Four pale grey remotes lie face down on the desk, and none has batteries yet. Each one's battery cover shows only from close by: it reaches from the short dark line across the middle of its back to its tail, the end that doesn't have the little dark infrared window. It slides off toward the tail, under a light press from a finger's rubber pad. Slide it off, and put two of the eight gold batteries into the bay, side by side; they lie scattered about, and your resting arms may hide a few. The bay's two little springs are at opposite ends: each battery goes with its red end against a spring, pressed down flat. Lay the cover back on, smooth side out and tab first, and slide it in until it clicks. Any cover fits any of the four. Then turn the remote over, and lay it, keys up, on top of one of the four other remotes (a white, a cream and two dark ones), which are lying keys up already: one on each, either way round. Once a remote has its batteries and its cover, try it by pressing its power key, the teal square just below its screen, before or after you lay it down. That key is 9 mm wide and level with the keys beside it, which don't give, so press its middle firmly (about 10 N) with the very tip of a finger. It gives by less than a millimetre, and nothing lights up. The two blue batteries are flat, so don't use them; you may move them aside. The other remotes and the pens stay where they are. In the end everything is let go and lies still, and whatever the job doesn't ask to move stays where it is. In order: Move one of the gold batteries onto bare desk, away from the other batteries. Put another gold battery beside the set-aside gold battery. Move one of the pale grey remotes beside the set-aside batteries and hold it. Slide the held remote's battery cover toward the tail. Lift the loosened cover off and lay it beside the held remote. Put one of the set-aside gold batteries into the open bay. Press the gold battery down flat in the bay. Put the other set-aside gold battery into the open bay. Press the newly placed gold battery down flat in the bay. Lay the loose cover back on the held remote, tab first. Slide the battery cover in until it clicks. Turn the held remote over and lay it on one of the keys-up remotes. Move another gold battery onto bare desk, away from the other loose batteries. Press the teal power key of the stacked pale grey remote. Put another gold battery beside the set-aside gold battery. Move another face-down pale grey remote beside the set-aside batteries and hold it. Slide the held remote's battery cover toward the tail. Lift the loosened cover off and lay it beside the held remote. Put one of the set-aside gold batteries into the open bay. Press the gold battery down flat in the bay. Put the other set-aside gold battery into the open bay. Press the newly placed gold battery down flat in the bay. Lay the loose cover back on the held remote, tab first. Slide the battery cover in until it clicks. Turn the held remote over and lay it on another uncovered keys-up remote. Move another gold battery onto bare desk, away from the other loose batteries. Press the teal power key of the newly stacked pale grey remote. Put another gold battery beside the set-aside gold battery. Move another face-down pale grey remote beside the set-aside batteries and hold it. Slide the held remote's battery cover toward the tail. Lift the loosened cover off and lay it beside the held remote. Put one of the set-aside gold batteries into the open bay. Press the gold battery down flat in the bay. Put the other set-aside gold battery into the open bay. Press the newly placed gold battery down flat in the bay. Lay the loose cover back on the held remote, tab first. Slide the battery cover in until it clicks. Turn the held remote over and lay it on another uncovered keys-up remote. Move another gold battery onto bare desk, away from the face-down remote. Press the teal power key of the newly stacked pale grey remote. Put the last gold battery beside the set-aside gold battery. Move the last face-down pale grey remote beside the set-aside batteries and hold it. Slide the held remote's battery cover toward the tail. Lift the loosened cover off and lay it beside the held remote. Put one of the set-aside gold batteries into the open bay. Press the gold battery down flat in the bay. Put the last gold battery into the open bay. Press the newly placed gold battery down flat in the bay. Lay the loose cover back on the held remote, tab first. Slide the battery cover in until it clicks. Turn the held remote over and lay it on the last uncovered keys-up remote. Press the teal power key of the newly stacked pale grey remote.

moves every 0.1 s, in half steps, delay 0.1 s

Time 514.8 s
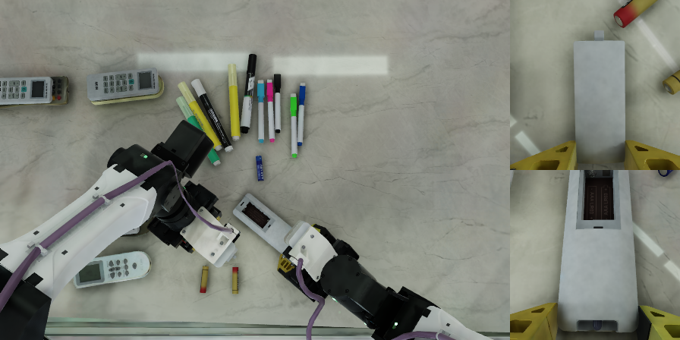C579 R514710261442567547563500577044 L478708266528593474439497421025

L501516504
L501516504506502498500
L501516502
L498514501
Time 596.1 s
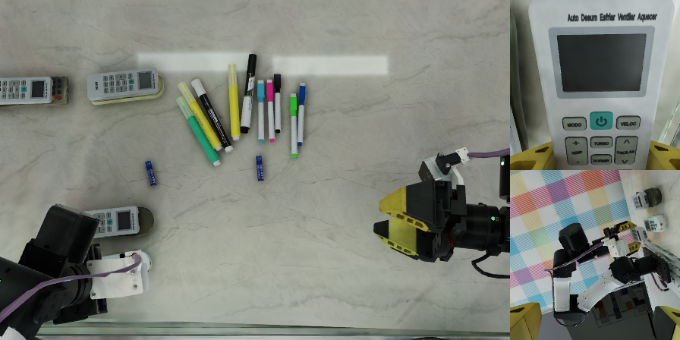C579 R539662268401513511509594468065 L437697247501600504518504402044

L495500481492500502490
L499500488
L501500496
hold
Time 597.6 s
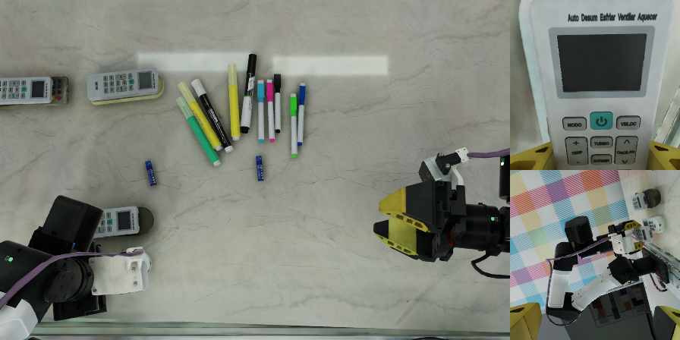C579 R539662268401513511510595469065 L436701246498600495518495402044

L498522532508502500490
L499516529510502499490
L501512527510502499490
L500508525508502500490
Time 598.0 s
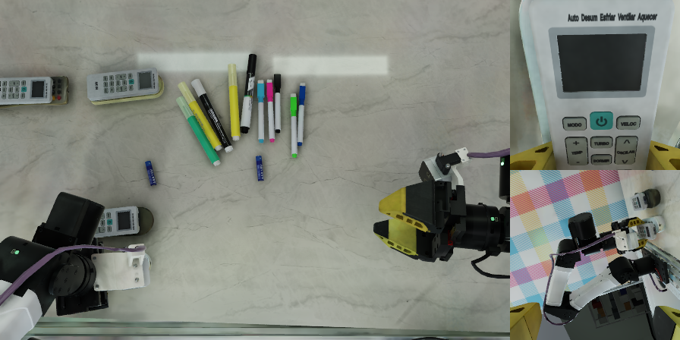C579 R539662268402514511510595469065 L435705247498600494518495402044

L500506523508502500490
L500506523508502500490
L500506523508502500490
L500506523506500500490
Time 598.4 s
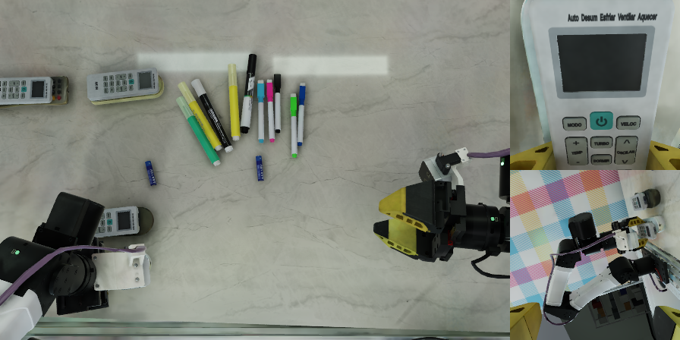C579 R539662268402514511510595469065 L435705247498600495517495402044

L499506519506500500490
L498504517507500502490
L498504517507500502490
L498504515505500503490
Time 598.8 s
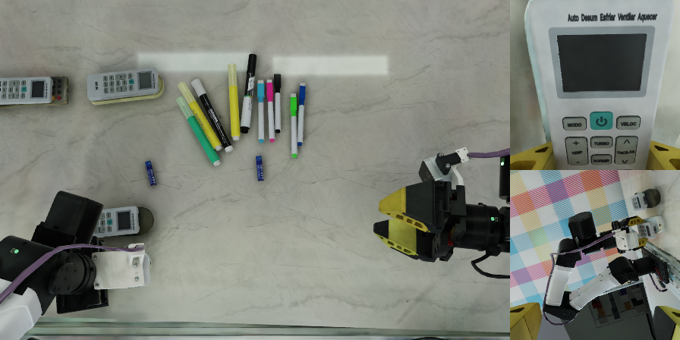C579 R539662268402514511510595469065 L435705248499600495517495401044

L498504515505500503519
L500504515505500503519
L499502513507500502513
L497498505
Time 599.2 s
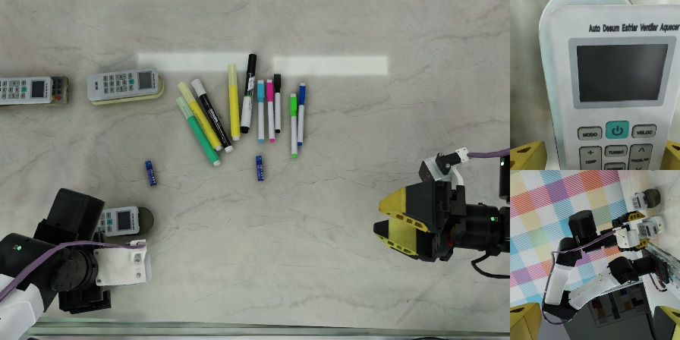C579 R539662268402514511510595469065 L436706250499600497516497401062

hold
hold
hold
hold
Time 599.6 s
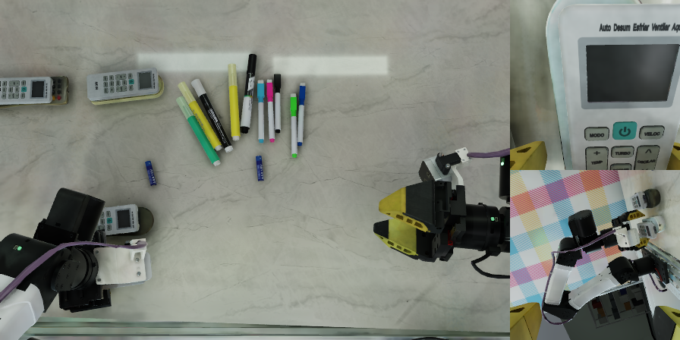C579 R539662268402514511510595469065 L436706250499600498516498401062

L501476502
L501456504504498499500
L500446500
L500442494498498501500
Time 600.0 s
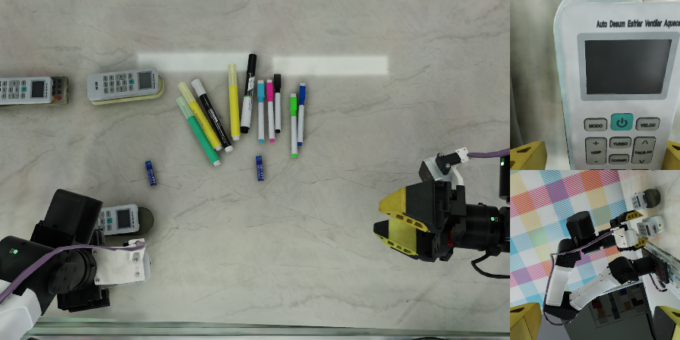C579 R539662268402514511510595469065 L435703251499600501516501401062

L503454487490498509500
L504464483484498517500
L513476478482498525500
L517486477483496531500
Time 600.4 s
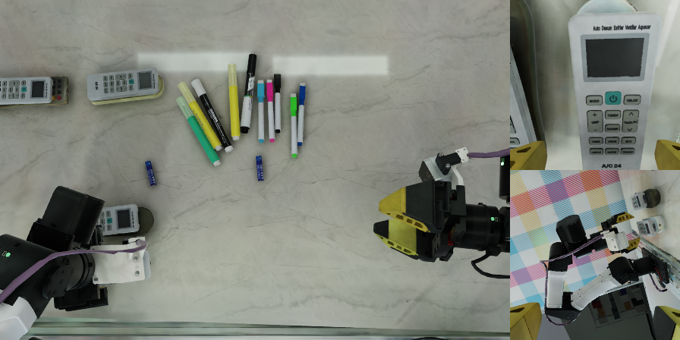C579 R539662268402514511510595469065 L437698252495600502514502401062

L513496470483494531500
L504500468485490531500
L503500487493488520500
L508498506501488510500
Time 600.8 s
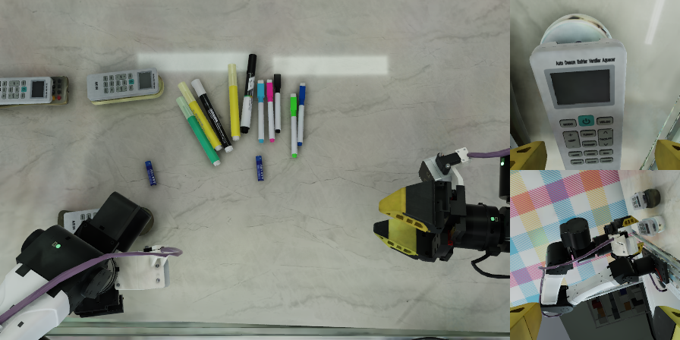C579 R539662268402514511510595469065 L441699248483598496512498401062

L505494513503490503500
L505492513502494501500
L507492511
L507492511
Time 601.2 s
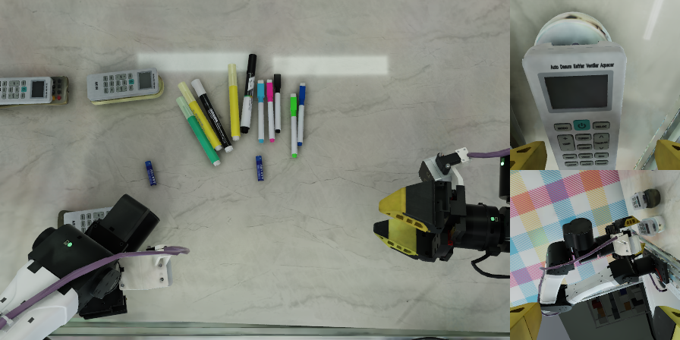C579 R539662268402514511510595469065 L441699248480598495515498401062

L507492511
L507492511
L506494509
L503496503
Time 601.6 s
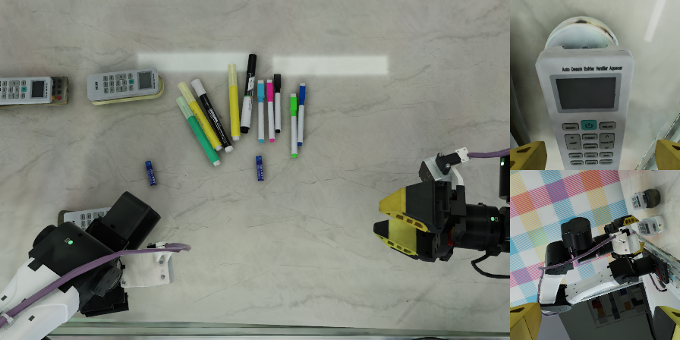C579 R539662268402514511510595469065 L441699249480598496516499401062

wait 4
L497500497
L497500497
L497500497
L497500497
L497500497
L497500497
L497500497
L497500497
hold
hold
hold
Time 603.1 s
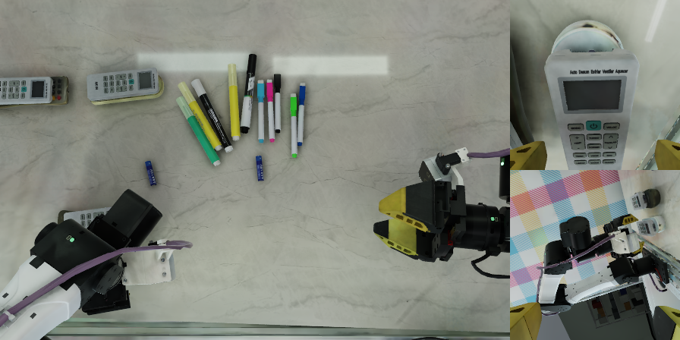C579 R539662268402514511510595469065 L442698250480598496517499401062

hold
hold
L500500500500500500460
L500500500500500500460
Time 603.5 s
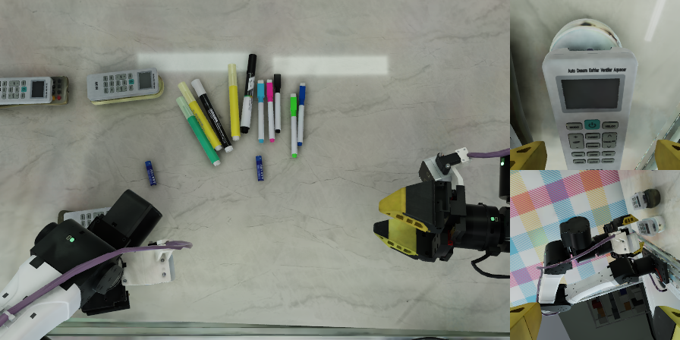C579 R539662268402514511510595469065 L442698250480598496517499401052

L500500500500500500460
L500500500500500500478
L500500500500500500492
hold
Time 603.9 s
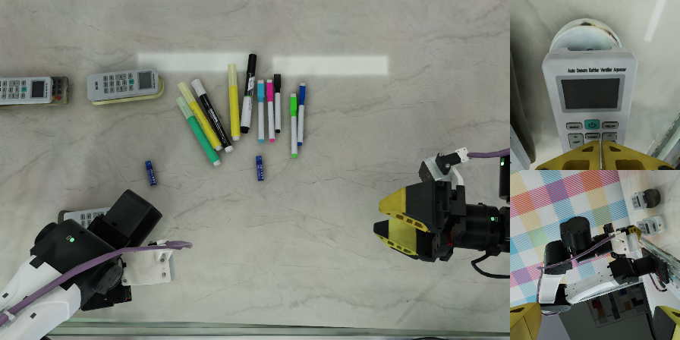C579 R539662268402514511510595469065 L442698250480598496517499401000

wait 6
L499504504
L499506511
L499512511
L501514512
L503510512
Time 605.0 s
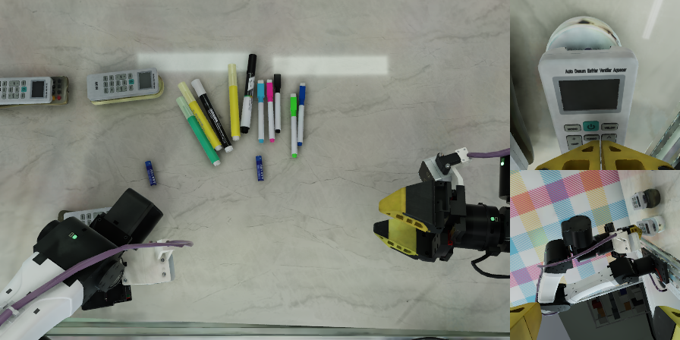C579 R539662268402514511510595469065 L441699249479598494517498401000

L505508513
L505508513
L505508513
L505508513505502497500
L505508513
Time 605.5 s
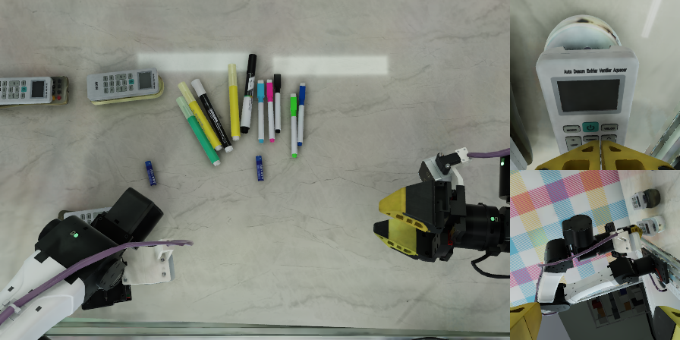C579 R539662268402514511510595469065 L441699249478597494517497401000

L503508512
L502506508
L501504502
L499504498
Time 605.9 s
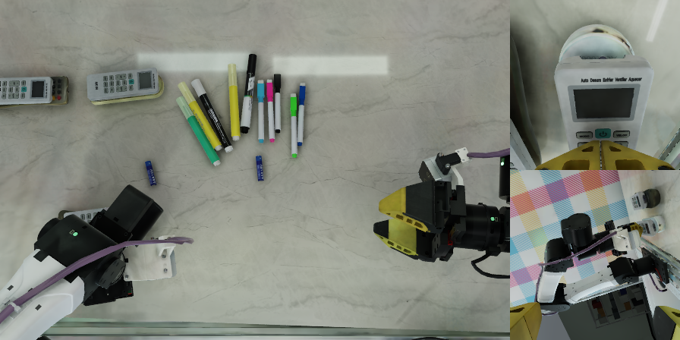C579 R539662268402514511510595469065 L442700251480598496516499401000

L497504495
L497502495
hold
hold
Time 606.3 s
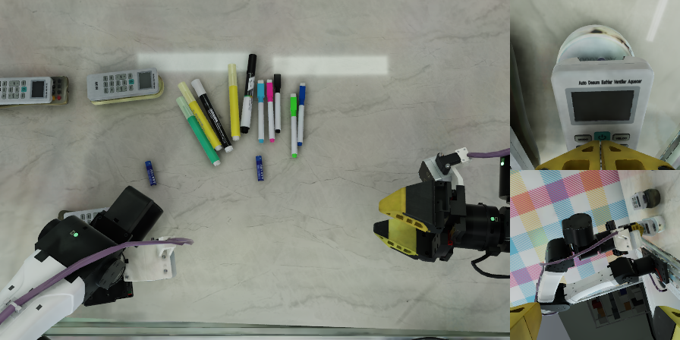C579 R539662268402514511510595469065 L442700251480598496516499401000

hold
L500502500
L498504501
L498510501
L498512501
L501516502
L501516502
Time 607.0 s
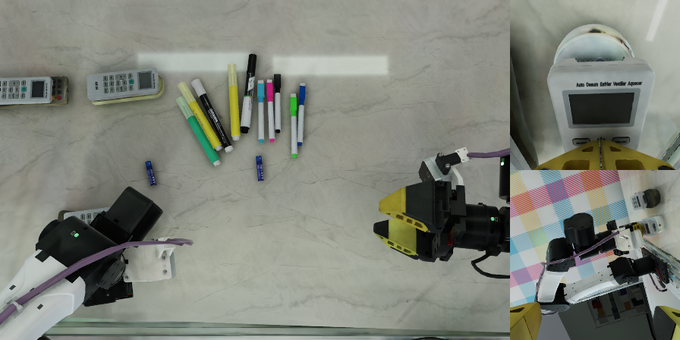C579 R539662268402514511510595469065 L441701251480598496516499401000

L501516502
L501516502
L501516502
L501516502
L501516502
L501516502
L501516502
L500516500
L500518500
L501520502
L500520500
L500520500
L498520501
L498520501
L500520500
L500520500
L498520501
L500520500
L497512495497498503500
L493504489495498503500
L490482484491498506500
L486458477489498507500
L484428479489498507500
L483402484491496506500
L475398498498490501500
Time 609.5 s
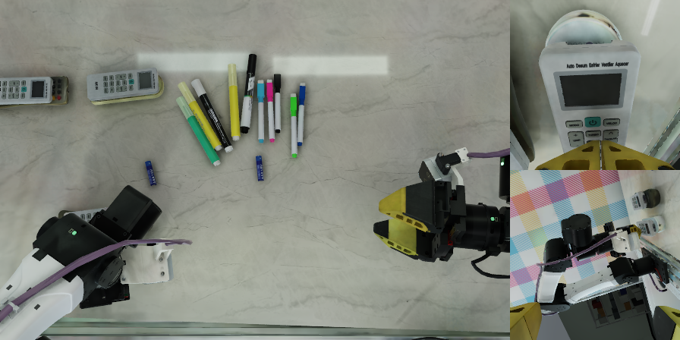C579 R539662268402514511510595469065 L441697250478597493516497401000

L459406500502482499500
L432428499500474500500
L415442499500470500500
L402452498498466501500
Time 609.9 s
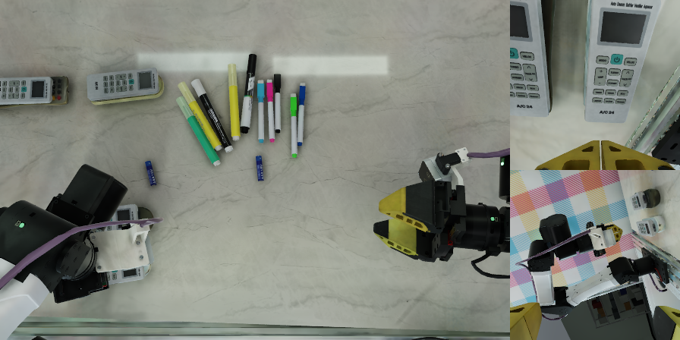C579 R539662268402514511510595469065 L434686253481598494529500404000

L399456499498466501500
L407458499498472501500
L417462499498476501500
L439468497498486501500
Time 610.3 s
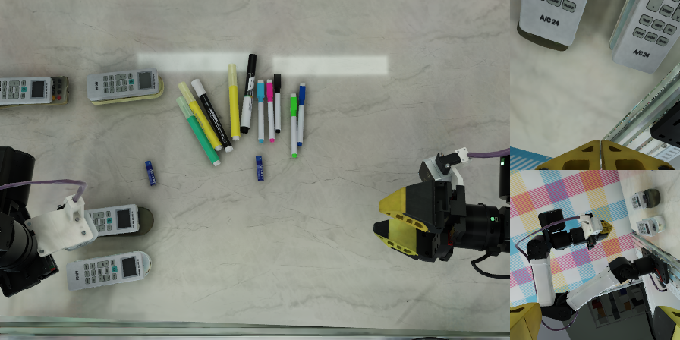C579 R539662268402514511510595469065 L417681255483598490551500414000

L458474496496490499500
L480480495
L493482496
L500484494
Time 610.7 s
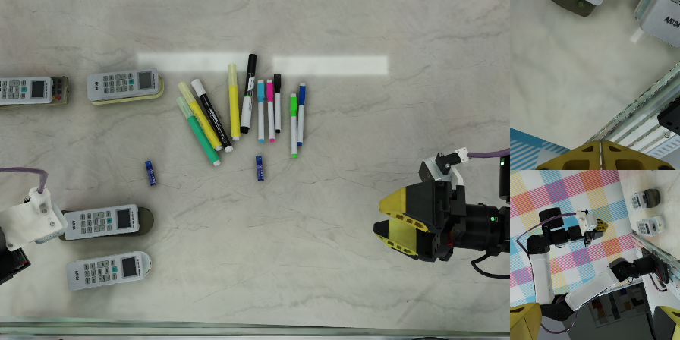C579 R539662268402514511510595469065 L410680255483598489557500418000

L501484496
L501484496
L501484496
L501488496
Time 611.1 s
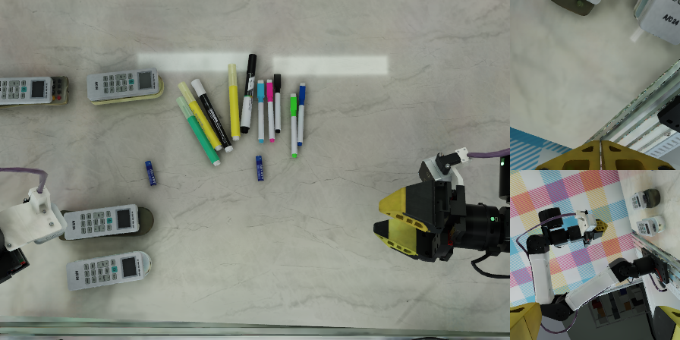C579 R539662268402514511510595469065 L410679255483598488557500418000

L502494493
L501498496
hold
hold
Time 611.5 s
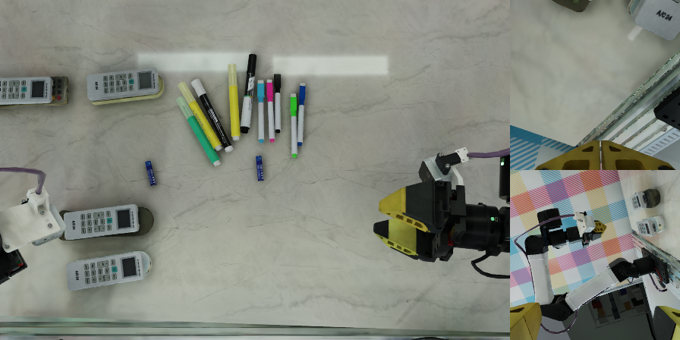C579 R539662268402514511510595469065 L410678254483598487557499418000

hold
L501500502502500499540
L501500502502500499540
L501500502502500499540
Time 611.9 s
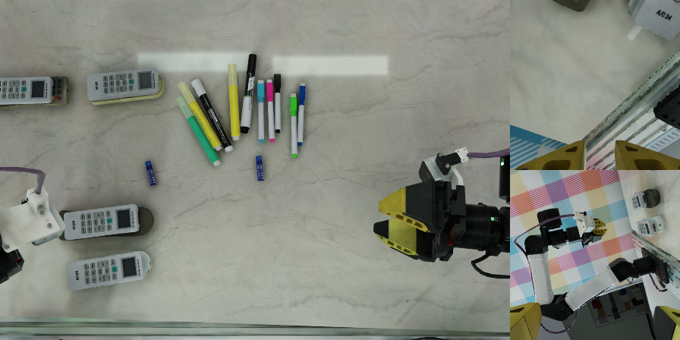C579 R539662268402514511510595469065 L410678254483598487557499418028

L501500502502500499527
L501500502502500499519
L501500502502500499506
hold
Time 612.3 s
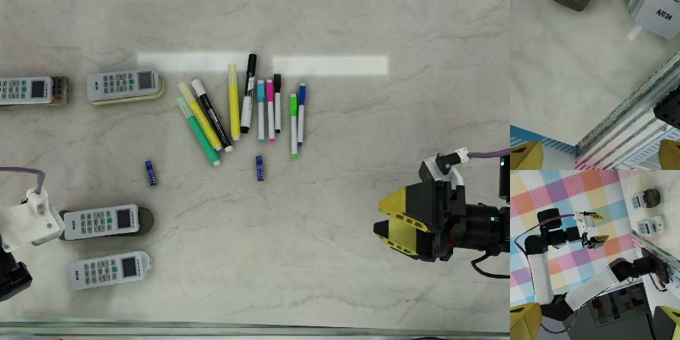C579 R539662268402514511510595469065 L410678254483598487557499418066

hold
hold
hold
hold
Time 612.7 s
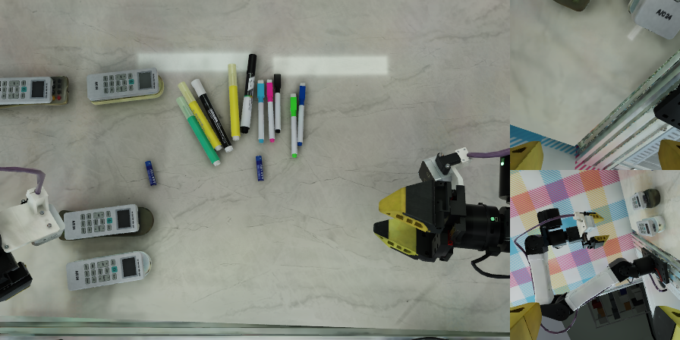C579 R539662268402514511510595469065 L410678254483598487557499418066

hold
hold
hold
hold
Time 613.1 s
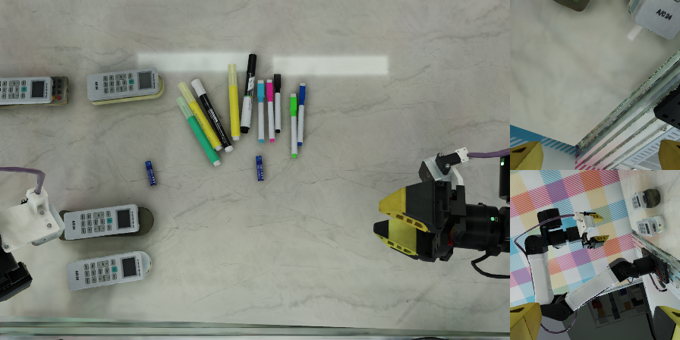C579 R539662268402514511510595469065 L410678254483598487557499418066

hold
hold
hold
hold
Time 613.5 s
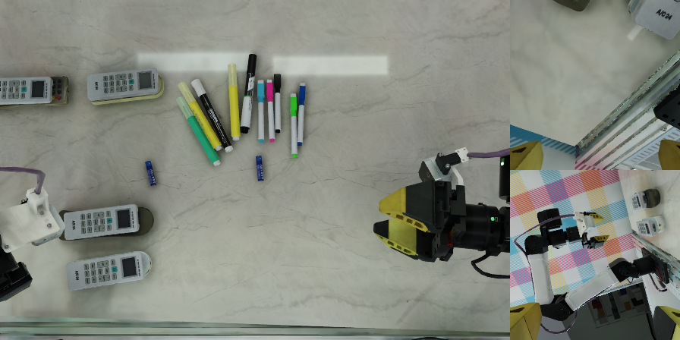C579 R539662268402514511510595469065 L410678254483598487557499418066

done
